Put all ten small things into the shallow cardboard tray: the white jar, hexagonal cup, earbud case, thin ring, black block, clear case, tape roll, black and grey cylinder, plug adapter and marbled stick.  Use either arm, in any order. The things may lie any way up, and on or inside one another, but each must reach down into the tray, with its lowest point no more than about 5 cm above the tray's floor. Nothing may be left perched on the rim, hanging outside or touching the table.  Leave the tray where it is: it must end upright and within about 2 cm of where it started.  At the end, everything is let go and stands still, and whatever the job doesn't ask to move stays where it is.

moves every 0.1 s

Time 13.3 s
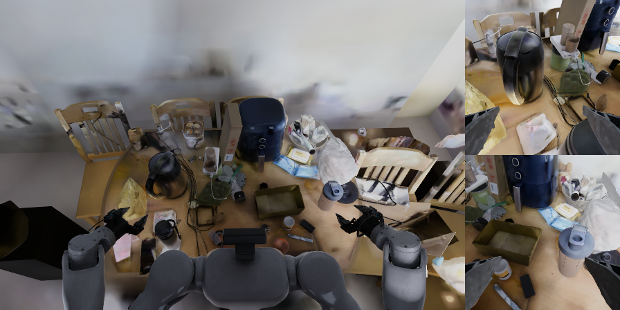C556 R602746363467558575592501540082e598715242 L404746357530558576594497465083e414704237

R499502501499499499500e502499502
R495510503496497498500e509496506
R490520505492494496500e518491513
R486530506488491493500e526486520
R482537507485487491500e532483529
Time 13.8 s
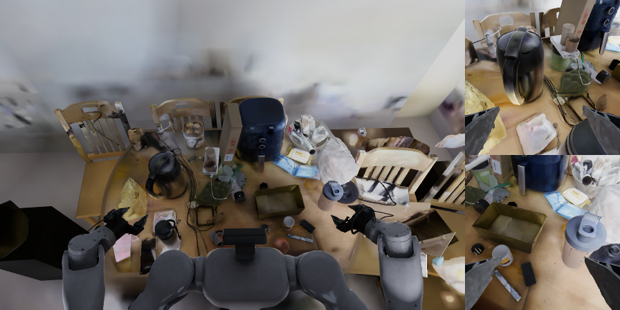C556 R599756364466569564588499548082e605712248 L404746357530558576594497465083e414704237

R478544506483485489500e536482538
R475549503481483487500e537482545
R473551499481480486500e535483552
R473552496482479485500e531485558
R473552493483478484500e526488563
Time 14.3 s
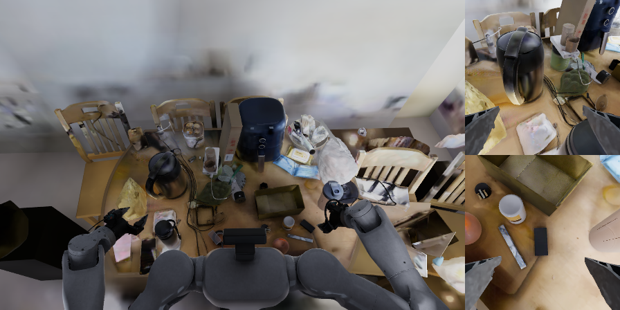C556 R588780364474592529569497573082e621704272 L404746357530558576594497465083e414704237

R472550490485477484500e520493565
R472547489487477485500e513497564
R473542487489478487500e507501562
R475537488491479488500e502504556
R478532488493481490500e498507549
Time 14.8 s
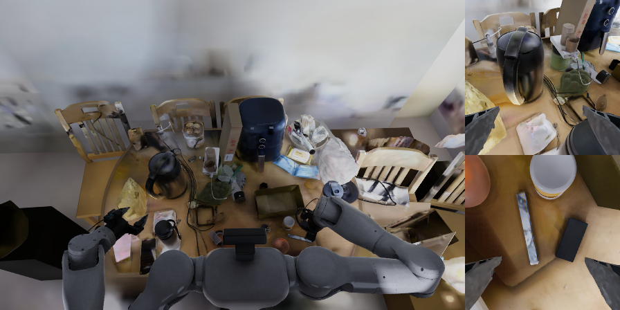C556 R577801360494600505537498593082e626703300 L404746357530558576594497465083e414704237

R480526489495484493500e496508540
R485518492497488495500e496506529
R491509498499493497500e497503519
R496503500500497499500e498502508
hold
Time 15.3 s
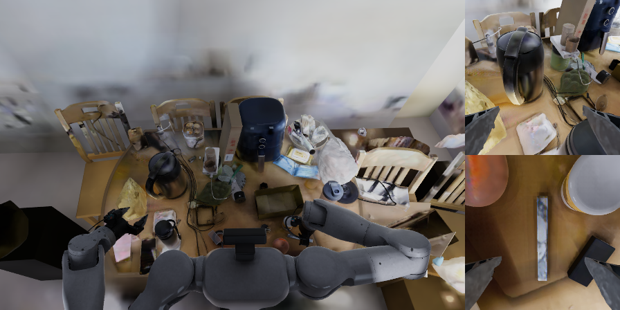C556 R572808357500600501524499597082e624706311 L404746357530558576594497465083e414704237

hold
hold
hold
R499505500499500500460
R498510499499500500460
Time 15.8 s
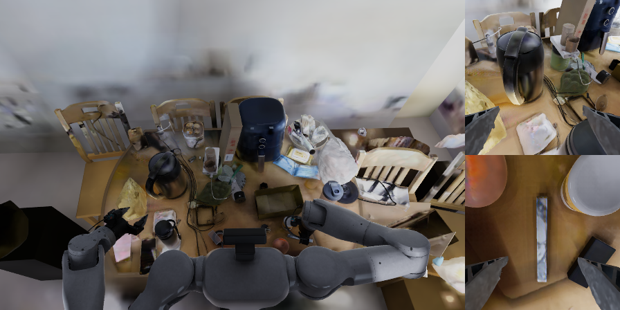C556 R572809357500600500524500597059e624706312 L404746357530558576594497465083e414704237

R498511499500500499466
R499511497499500499486
R499510497499499500495
R499508498
R500507498
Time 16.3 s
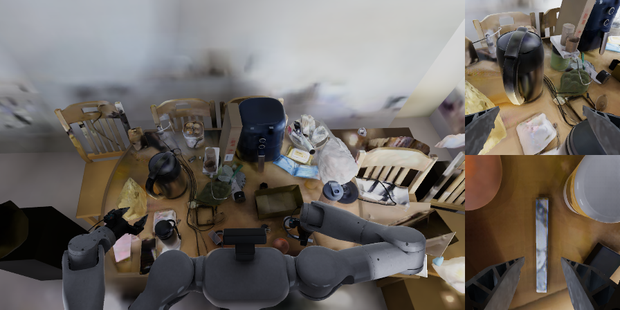C556 R572813357500600501523499597035e623707315 L404746357530558576594497465083e414704237

R500507499
R500507499
R500506498
R500506498
R500506498
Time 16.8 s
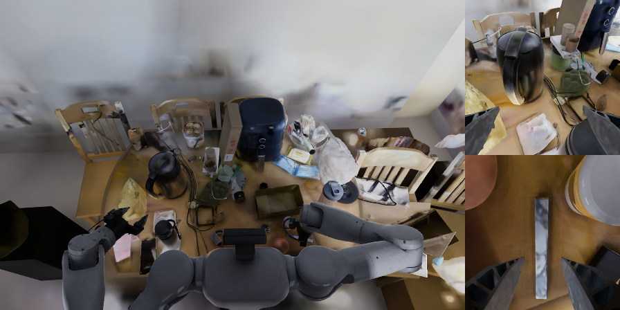C556 R572816357500600501523499597035e623708316 L404746357530558576594497465083e414704237

R500505499
R500504498
R499504499
R499505498
R500505499
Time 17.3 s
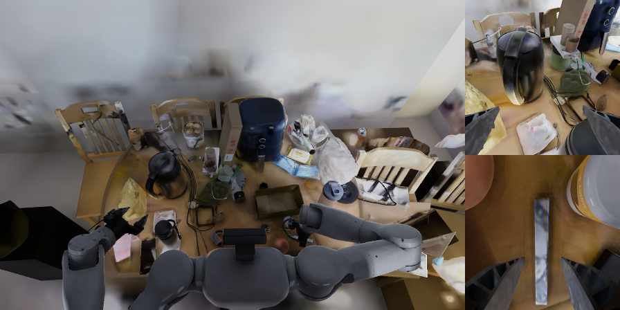C556 R571818357500600500523500597035e622709317 L404746357530558576594497465083e414704237

R500505499
R500505499
R500504498
R500504498e498497506
R500505499e498497507
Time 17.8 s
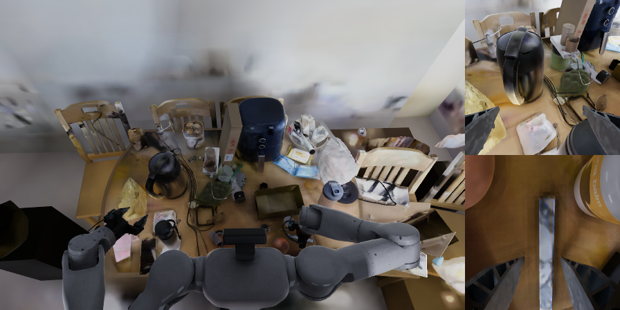C556 R571820356500600500523500597035e622709318 L404746357530558576594497465083e414704237

R501502503
hold
hold
hold
hold
R500500500500500500464
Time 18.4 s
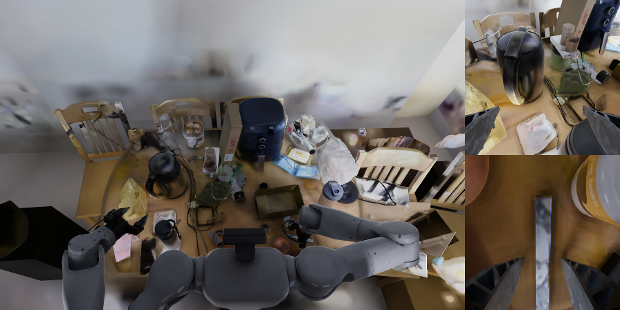C556 R572820356500600500523500597035e622708319 L404746357530558576594497465083e414704237

R500500500500500500464
R500500500500500500479
R499500500500500500487
R499500500500500500487
R500500500500500500487
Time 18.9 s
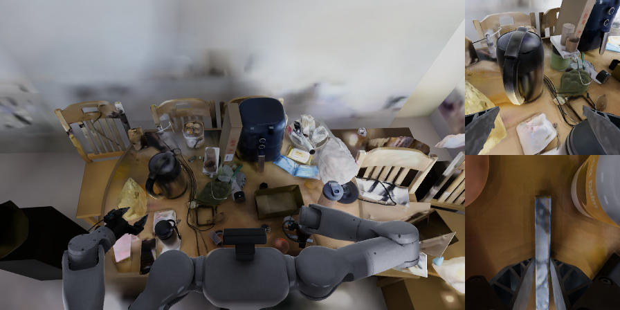C556 R571820356500600500523500597013e622708319 L404746357530558576594497465083e414704237

R500483500
R500467500
R498453508
R497446515
R492451534
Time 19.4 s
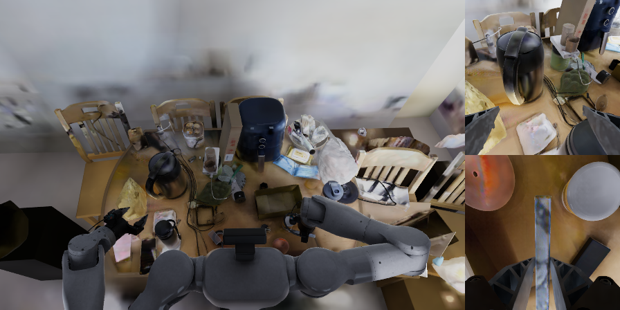C556 R570802358500600498523502597013e623704314 L404746357530558576594497465083e414704237

R488459547
R487466549
R487470544
R492482526
R497493511
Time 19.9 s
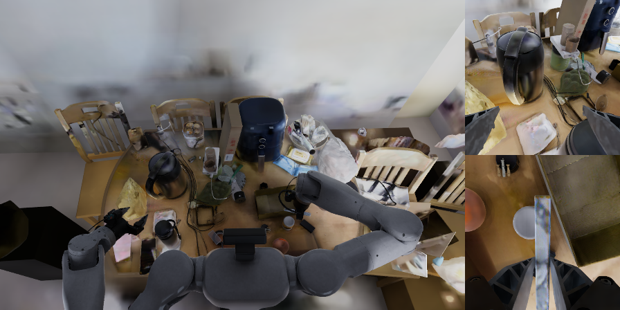C556 R565788376500600500523500597013e619700326 L404746357530558576594497465083e414704237

hold
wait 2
R499503511503497499490e497500506
R496512537510489498490e491499519
R489520563518480497490e483499532
R479522573521476498490e478500538
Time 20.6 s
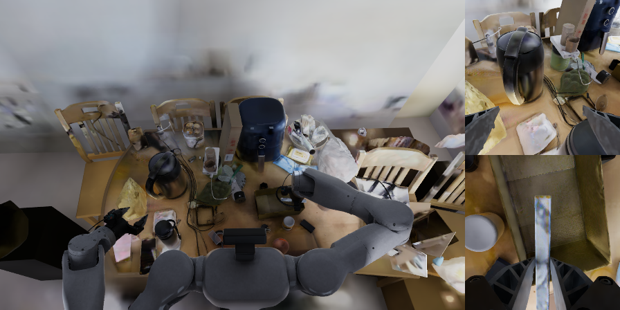C556 R562793396500598520503480598013e615699333 L404746357530558576594497465083e414704237

R472518564519477500490e477501535
R477512541512484500490e483501524
R490507514504493499490e492501511
R498503502
R500502499
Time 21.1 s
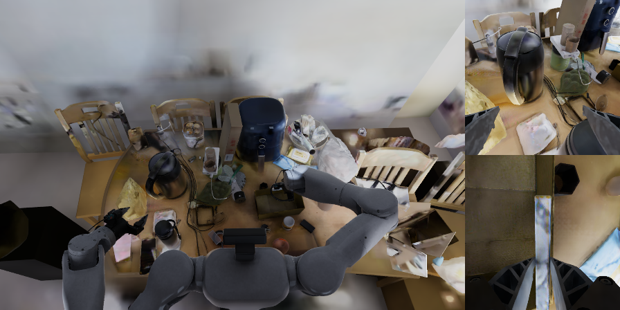C556 R555797410495594534485466593013e609700342 L404746357530558576594497465083e414704237

hold
R500502499
R501502499
R501502499
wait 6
R500506499
R500512498
R500515497
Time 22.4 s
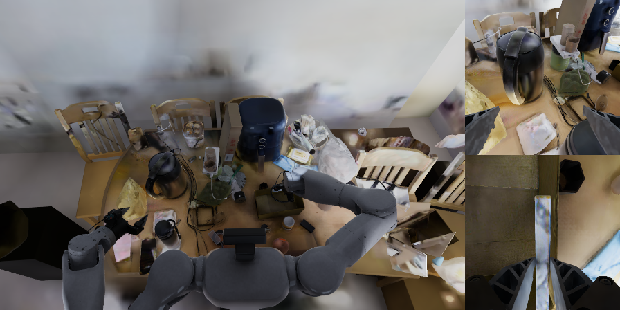C556 R555800410495594534485465593013e609701342 L404746357530558576594497465083e414704237

R499513497
R499513498
R499514499
R499514498
R498513498
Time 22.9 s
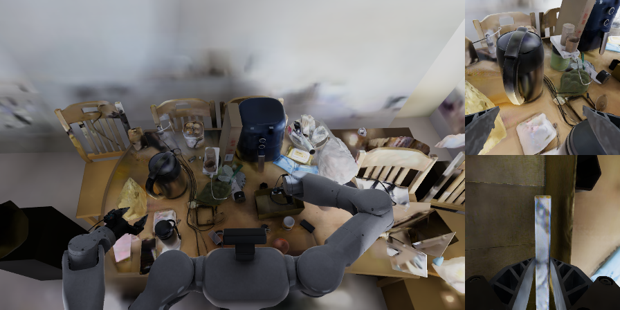C556 R555806409495594534485465593013e608704344 L404746357530558576594497465083e414704237

R498512499
R499511499
R499509499
R499509499
R499505499
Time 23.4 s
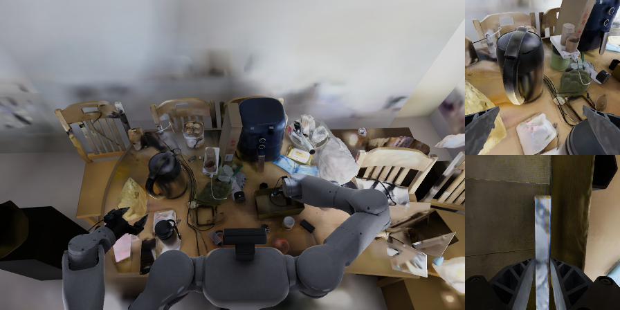C556 R555811409495594534485466593013e607706345 L404746357530558576594497465083e414704237

R499505499
R498505499
R498506499
R498506499
R499505500
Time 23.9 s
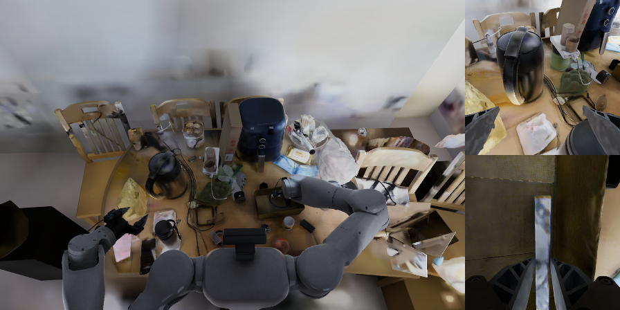C556 R555813409495594534485466593013e606707345 L404746357530558576594497465083e414704237

R499504500
R499504500
R498504499
R498504499
R499504499
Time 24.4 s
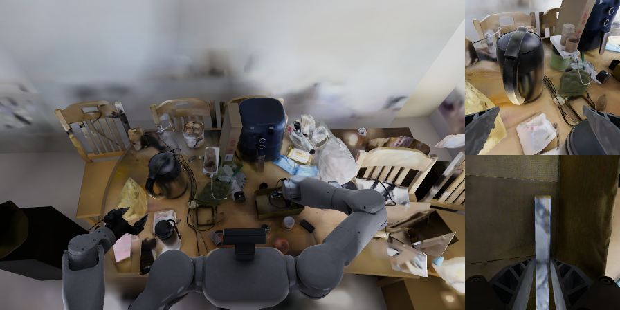C556 R555815409495594534485466593013e605708346 L404746357530558576594497465083e414704237

R499504500
R499504500
R498503500
R498503499
R498504499
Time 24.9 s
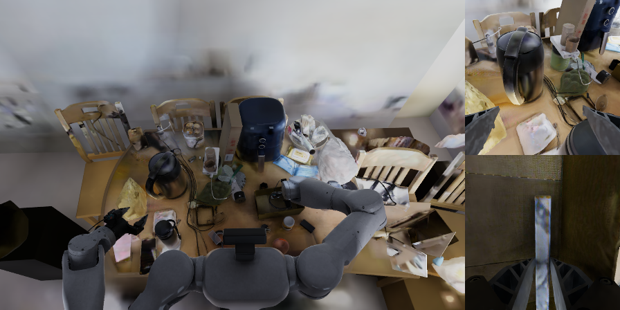C556 R555817409495594534485466593013e605709346 L404746357530558576594497465083e414704237

R499504500
R499502500
hold
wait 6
R499500500501500501514
R499500500501500501509
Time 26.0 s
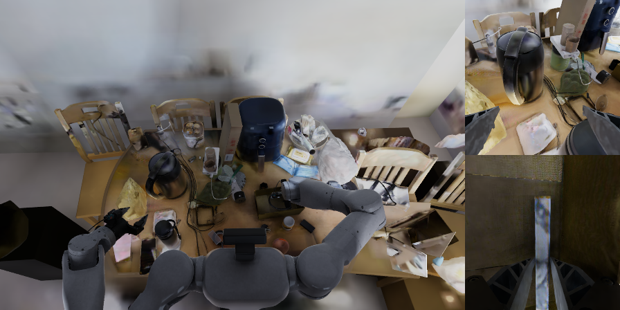C556 R555818409494594534485465592014e605710346 L404746357530558576594497465083e414704237

R500500499500501500506
hold
hold
hold
R499486500
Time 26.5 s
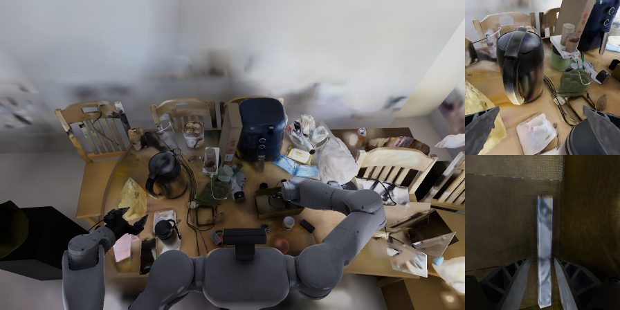C556 R555817409495594534486466593022e605709346 L404746357530558576594497465083e414704237

R500474500
R501457503
R502448504
R490450498
R478456491
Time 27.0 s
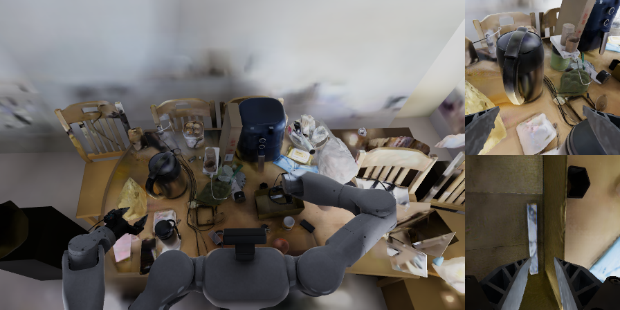C556 R552798406495594534486466593022e609701342 L404746357530558576594497465083e414704237

R470466484
R471472485
R482485491
R493494498
hold
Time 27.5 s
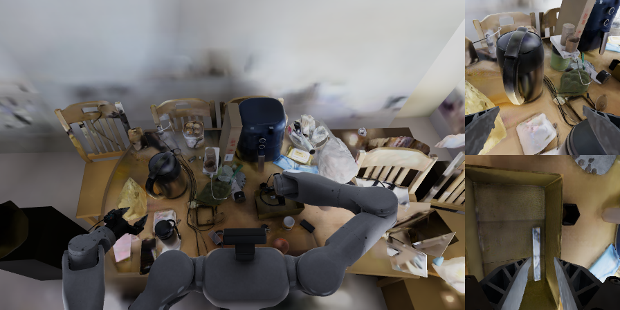C556 R543789401495594534486465593022e608698343 L404746357530558576594497465083e414704237

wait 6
R497500501500498500500e499500501
R488502500499494501500e495500506
R475504499499488501500e490501512
R464507496499481500500e484503518
R453510491498476501500e478504522
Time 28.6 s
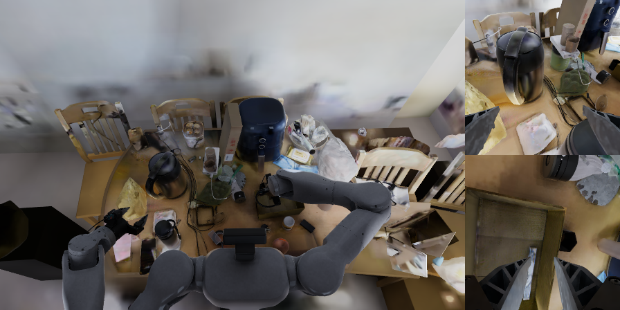C556 R532790400486594531467466588022e603698348 L404746357530558576594497465083e414704237

R445513486497471500500e472505525
R441515479496467499500e467508527
R439516471496463498500e462510527
R440517464496461497500e458511526
R443517459496459496500e454512524
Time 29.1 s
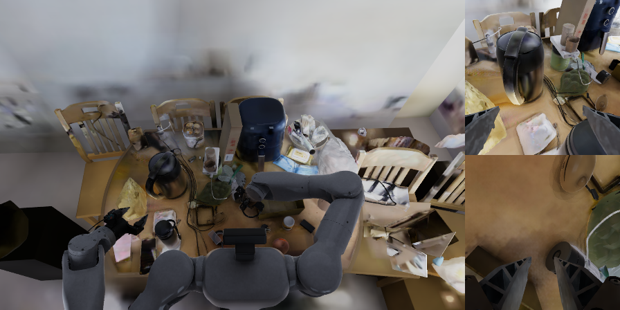C556 R503797387476596512419473552022e586702360 L404746357530558576594497465083e414704237

R448517456496458494500e451514521
R453517455497458493500e449515518
R458515457499458493500e449516514
R463513460500459493500e451516509
R467510464501462493500e452515505
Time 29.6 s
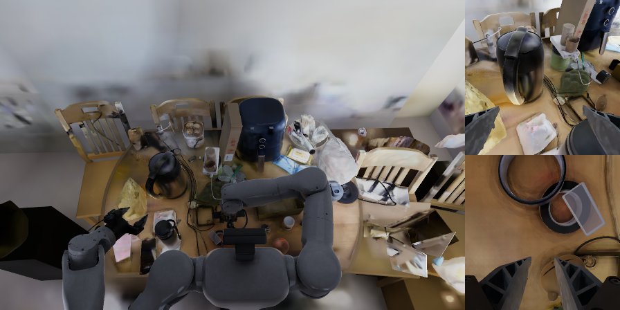C556 R484804366488599495403487481022e563709367 L404746357530558576594497465083e414704237

R471508469503465493500e455513502
R474506474503469494500e460512499
R476504478503473495500e465511497
R480502484503479497500e472509497
R484501487503485498500e479506497
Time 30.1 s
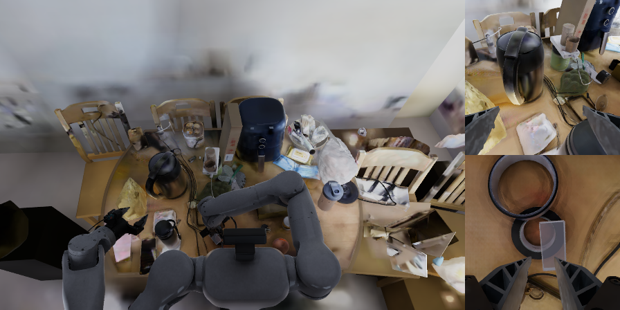C556 R474806356499600499422499437022e546713367 L404746357530558576594497465083e414704237

R490501493502491499500e487504498
R495501496500496500500e494502499
R498500499
hold
hold
hold
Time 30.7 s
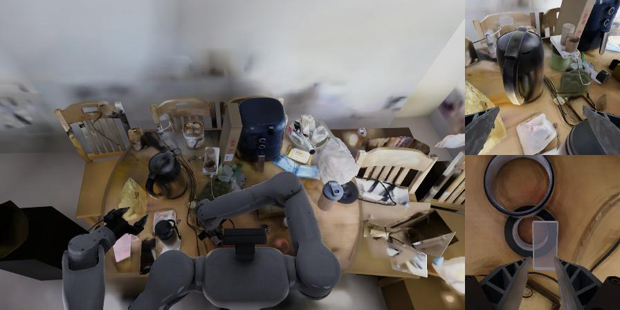C556 R472807355500600500426500433022e543714366 L404746357530558576594497465083e414704237

R499504499500500500531
R499507498500500500531
R500509498500499499519
R500509498
R500508498
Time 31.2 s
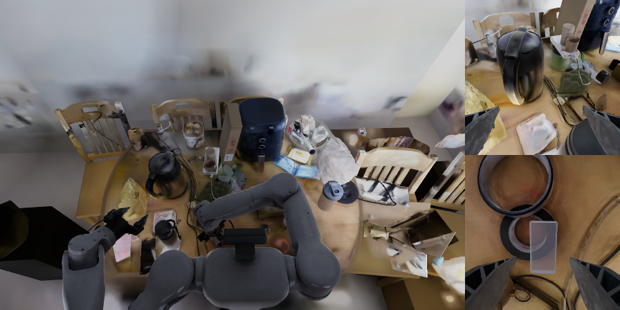C556 R472809355500600500426500433052e542715366 L404746357530558576594497465083e414704237

R501506498
R501506499
R500506499
R501506499
R501506499
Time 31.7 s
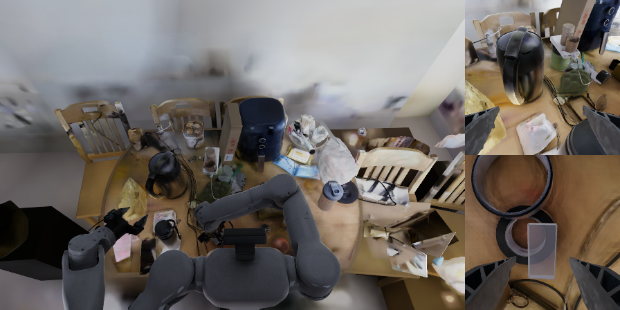C556 R472811354500600500426500433052e542717365 L404746357530558576594497465083e414704237

R501506499
R500505499
R500505499
R501505499
R501505499
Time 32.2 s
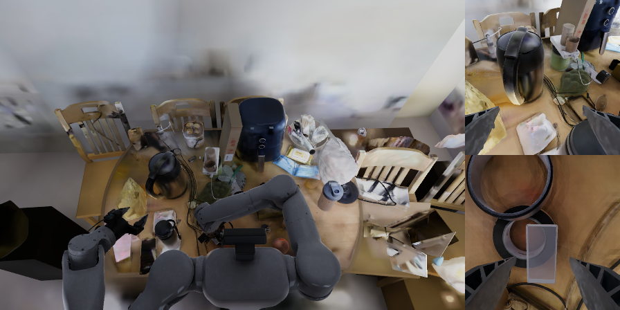C556 R472813354500600500426500433052e541718365 L404746357530558576594497465083e414704237

R501505499
R501505499
R501505499
R500505499
R500504499
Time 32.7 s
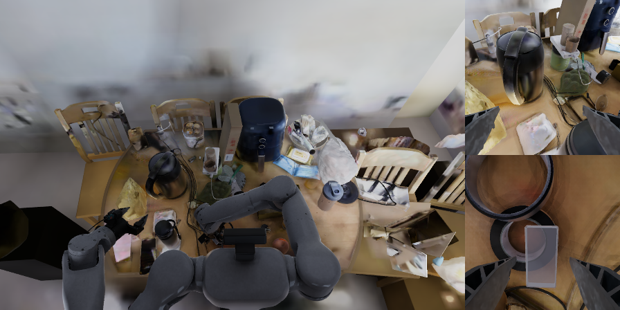C556 R472815354500600500426500433052e541719365 L404746357530558576594497465083e414704237

R501503499
R501502499
R501502499
R501502499
R501502499
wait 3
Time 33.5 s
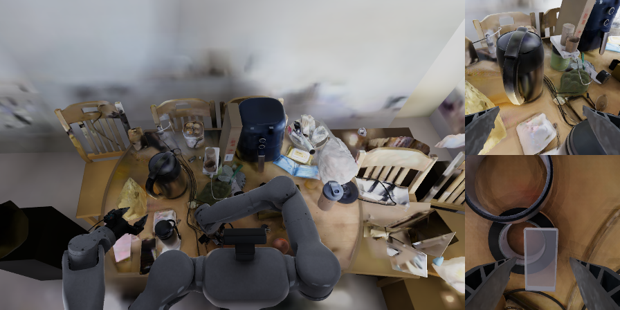C556 R472815354500600500426500433052e541719365 L404746357530558576594497465083e414704237

R500500500500500500460
R500500500500500500460
R500500500500500500461
R500500500500500500470
R500500500500500500470
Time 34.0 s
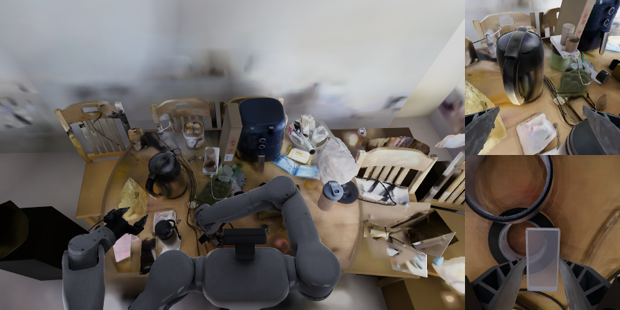C556 R472816354500600500426500433030e542718365 L404746357530558576594497465083e414704237

R500500500500500500470
R501485501
R501469501
R515460512
R531461520
R541463527
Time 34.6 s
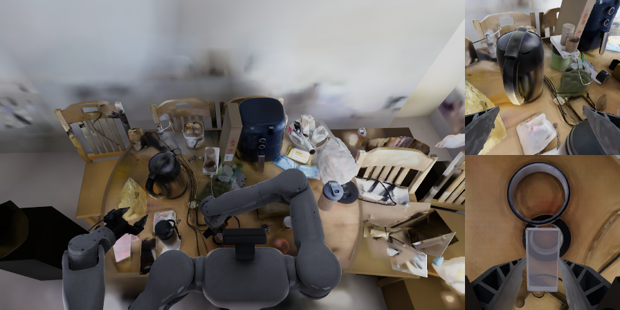C556 R480801357501600499427500432030e551710367 L404746357530558576594497465083e414704237

R543464527
R540467525
R536470523
R521481515
R507492507
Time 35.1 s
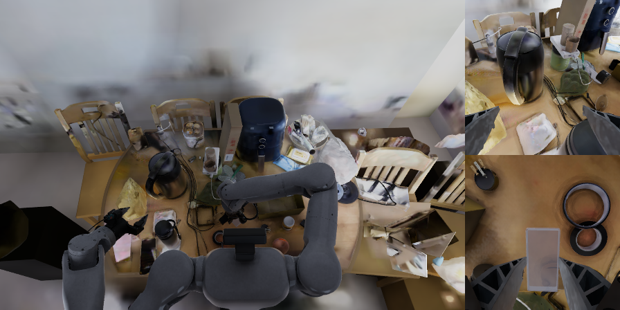C556 R495789366501600500426500433030e568700367 L404746357530558576594497465083e414704237

R500498501
R500498500
R500498500
R500498501
R500498501
R500498501
R500498501
R500498501
R500498501
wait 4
R510502508499506500490e508499498
R536509528499520499490e527496493
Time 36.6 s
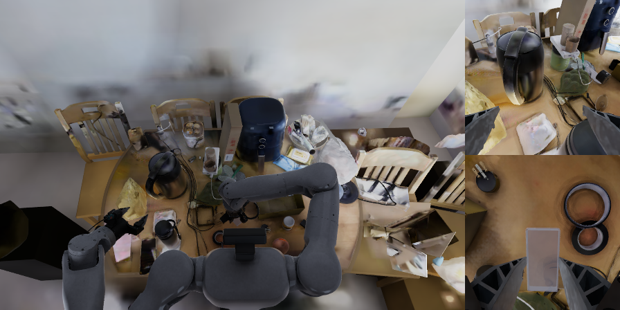C556 R498789369500600499422499438030e572699365 L404746357530558576594497465083e414704237

R571516551499538498490e548492484
R598518560500549498490e562491475
R609517556501551499490e563492467
R601514540502545500490e554494466
R570509523502530500490e535496475
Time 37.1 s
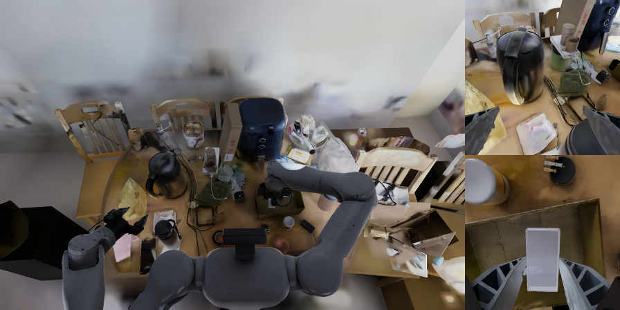C556 R541797393500600499400500509030e595696355 L404746357530558576594497465083e414704237

R532504508501513500490e515498488
R508501502500503500490
hold
hold
hold
R500507500
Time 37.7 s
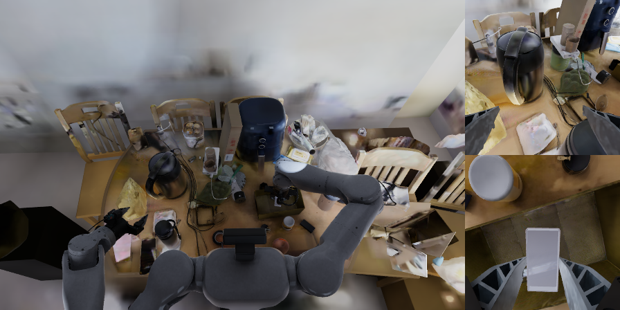C556 R546798394500600500401500515030e599696352 L404746357530558576594497465083e414704237

R500513500
R500516499500501500490
R500515498
R500515498
R500516498
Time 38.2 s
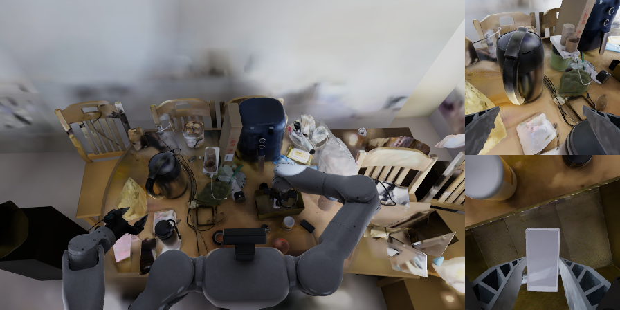C556 R546804394499600500401499516030e597698353 L404746357530558576594497465083e414704237

R500516498
R501515498
R501514499
R500512499
R500511499
